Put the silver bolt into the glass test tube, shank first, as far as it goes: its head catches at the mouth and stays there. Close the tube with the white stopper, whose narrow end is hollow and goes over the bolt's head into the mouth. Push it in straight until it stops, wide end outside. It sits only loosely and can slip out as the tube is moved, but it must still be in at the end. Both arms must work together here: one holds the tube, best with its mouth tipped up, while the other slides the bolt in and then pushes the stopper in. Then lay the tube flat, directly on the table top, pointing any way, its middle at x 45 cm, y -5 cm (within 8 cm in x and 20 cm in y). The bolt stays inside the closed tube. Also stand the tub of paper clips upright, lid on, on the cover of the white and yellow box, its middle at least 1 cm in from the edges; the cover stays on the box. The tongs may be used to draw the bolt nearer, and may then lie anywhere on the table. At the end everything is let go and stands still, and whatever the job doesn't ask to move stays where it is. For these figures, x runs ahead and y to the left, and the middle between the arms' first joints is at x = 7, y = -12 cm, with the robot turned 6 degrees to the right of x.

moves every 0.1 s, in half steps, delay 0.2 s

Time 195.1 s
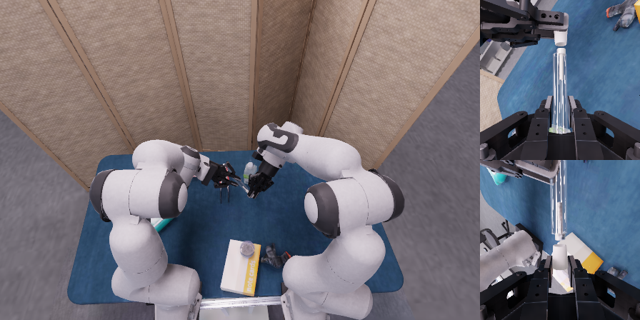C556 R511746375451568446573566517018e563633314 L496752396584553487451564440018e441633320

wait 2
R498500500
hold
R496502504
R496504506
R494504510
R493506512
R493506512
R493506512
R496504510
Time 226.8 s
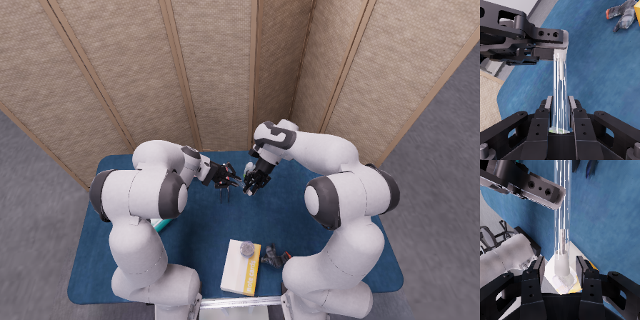C556 R508748380452569446571567522038e565635320 L497752395584553487451563441018e441633320

L496502504
L496502504
L496502504
L496502504
L496502504
R502498494 L496502504
R504498490 L496502504
R515490475 L496502502
R524484461
R539470440
R550458420
R552452418 L498504498500500504490
R548452422506498502500 L496508496498500508490
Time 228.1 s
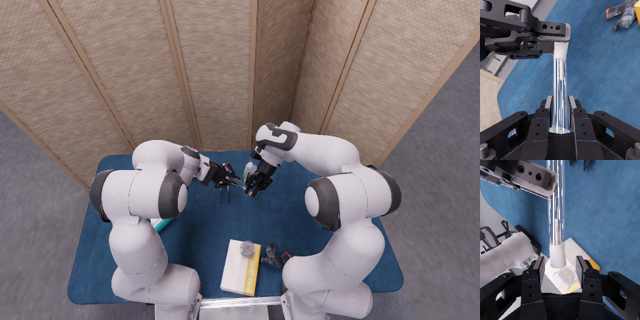C556 R510748376451568445572567519038e564634317 L496752395584553487451563440018e441633320

R535460440506498500500 L487520483493500522490
R526470453506496500500 L481530471488500534490
R516478467506496502500 L472546453484498545490
R509484474 L469554439482496553490
R507488480 L459564424481494559490
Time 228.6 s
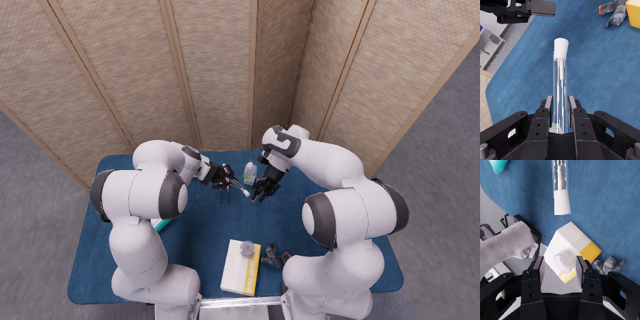C556 R517743368452569446572566520038e561630306 L494756394578561485445556437018e441633319

R507490482 L454568418481492561490
R507490484 L450574414483492559490
R507488486 L446578413485490559490
R507488486 L448582420487490555490
R507488486 L451586426490490552490
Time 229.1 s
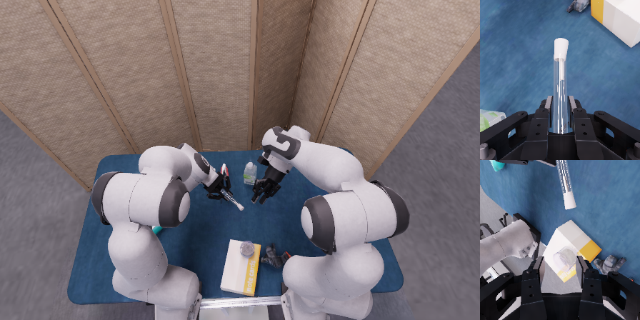C556 R517743366452569446572566520038e560629304 L485769383553582479433524430018e444632316

R507488486 L467580444494492540490
R507488486 L480578463497496528490
R507488486 L493568478497498516490
R507488488 L499562488498500510490
R504492492 L500550494500502506490
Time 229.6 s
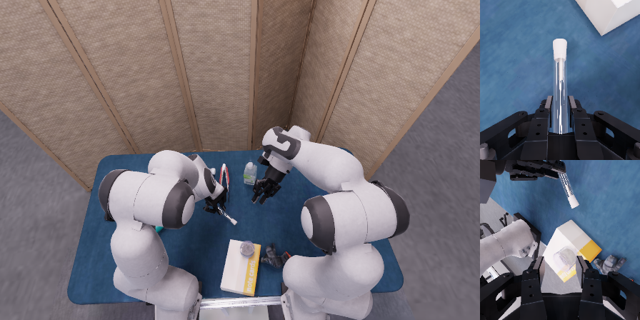C556 R517743366451569446571567521038e560629304 L477783373531592476434503425018e447633317

R502494494 L506540500
L510528502
L512520505
L512514505
L512510505
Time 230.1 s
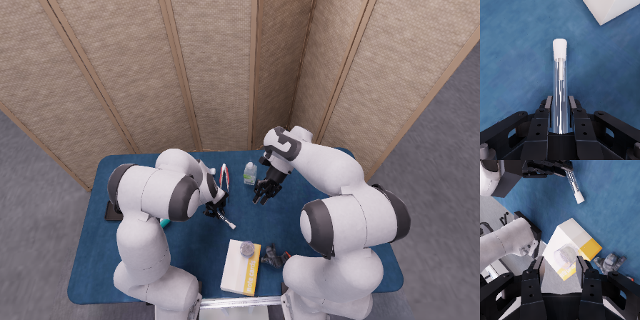C556 R518741365451569446571567522038e559628302 L476790371528593475434499425018e448635322

L512510503
L510510502
L510510502
L510510502
L510510502
L510510502
L510508502
L508506500
L504504500
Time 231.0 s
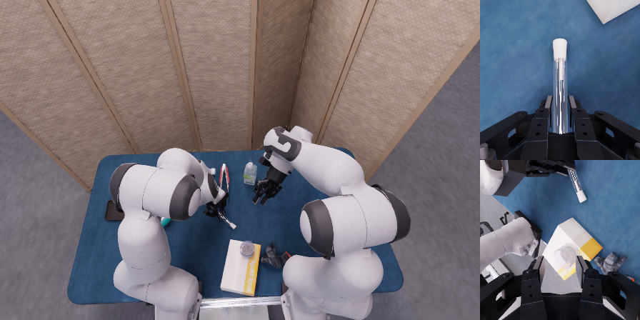C556 R518741365451569446571567522038e559628302 L477790372528593475434500425018e449636323

hold
hold
hold
L500500500500500500521
L500500500500500500521
L500500500500500500521
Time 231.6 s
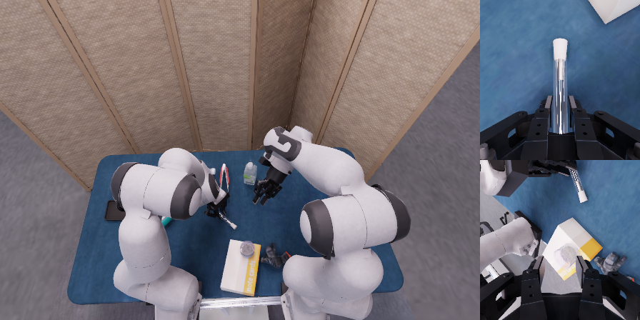C556 R518741365451569446571567522038e559628302 L477791372528593475434500425018e449636324

L500500500500500500512
hold
hold
hold
hold
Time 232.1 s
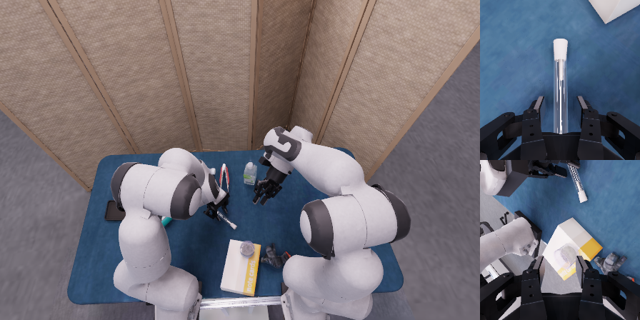C556 R518741365451569446571567522038e559628302 L477791372528593475434500425038e449636324

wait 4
L500494500
L500486500
L500466500
L500446500
L500418496
L496396492
L493398488
L489408483
L485438477
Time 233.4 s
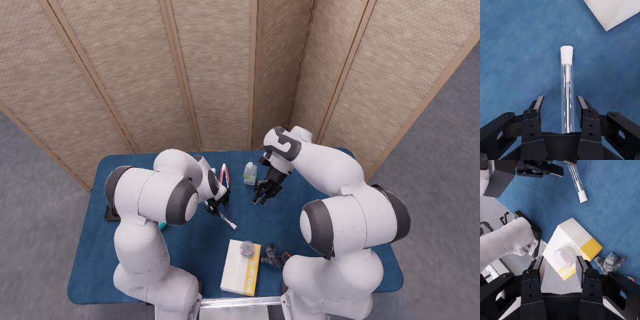C556 R518741365451569446571567522038e559628302 L479783374529593476433502425038e448633319

L483464475496498504500
L483480473496498506500
L483490475494498506500
L483490477494500506500
L485488479496500504500
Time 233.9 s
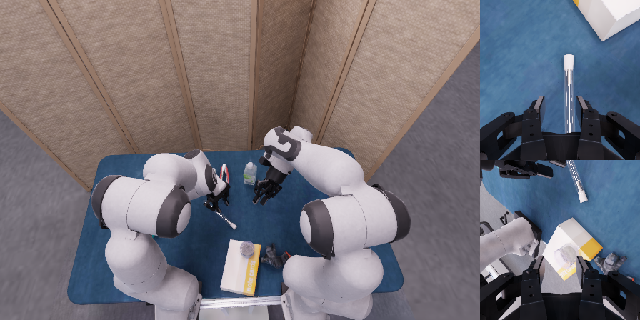C556 R518741365451569446571567522038e559628302 L479775375530593477434503425038e445630311

L485488481496500504500
L485488481496500504500
L485488481496500504500
L485488481496500504500
L485488481496500504500
L485488481496500504500
L489488483
L493490488
L498492492
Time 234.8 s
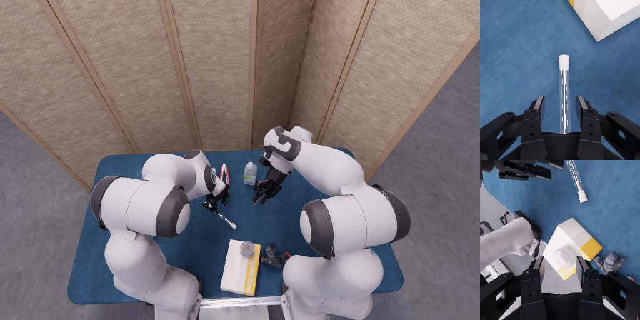C556 R518741365451569446571567522038e559628302 L478775373528593476433501425038e445630311

L500496496
hold
hold
hold
hold
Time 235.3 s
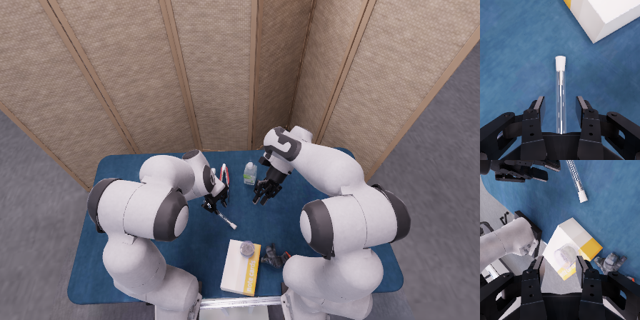C556 R518741365451569446571567522038e559628302 L477774372528593475434500425038e444629309

hold
hold
hold
hold
hold
hold
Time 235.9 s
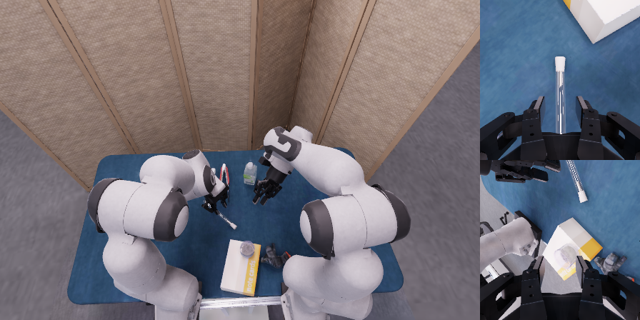C556 R518741365451569446571567522038e559628302 L477774372528593475434500425038e444629309

hold
hold
hold
hold
hold
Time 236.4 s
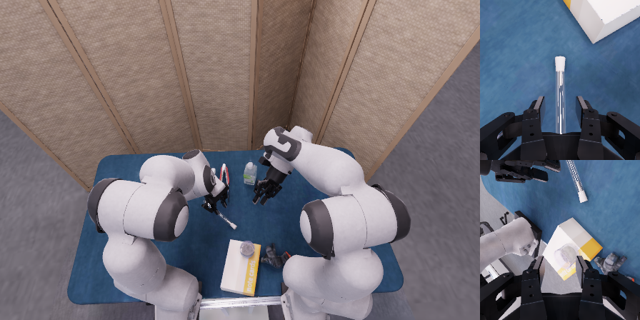C556 R518741365451569446571567522038e559628302 L477774372528593475434500425038e444629309

done
